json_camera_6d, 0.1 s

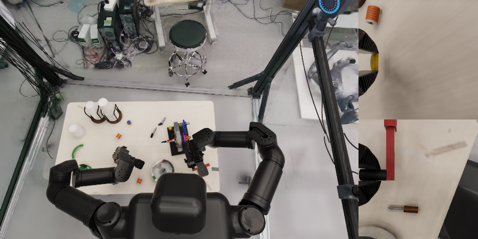R 76 262 1236, -2 51 86, -94 28 -18, 17. L -379 200 1293, -46 0 89, -43 87 -23, 25. Camera 1288, -1 -38 -93
{"right": {"position": [0.076, 0.262, 1.236], "rotation": [0.333, 0.817, -0.471, -0.943, 0.280, -0.182], "gripper": 0.017}, "left": {"position": [-0.379, 0.200, 1.293], "rotation": [0.774, 0.490, 0.400, -0.432, 0.872, -0.230], "gripper": 0.025}}

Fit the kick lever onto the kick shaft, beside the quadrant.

{"right": {"position": [0.078, 0.241, 1.213], "rotation": [0.245, 0.885, -0.396, -0.957, 0.156, -0.244], "gripper": 0.000}, "left": {"position": [-0.377, 0.201, 1.285], "rotation": [0.863, 0.415, 0.288, -0.384, 0.909, -0.161], "gripper": 0.000}}
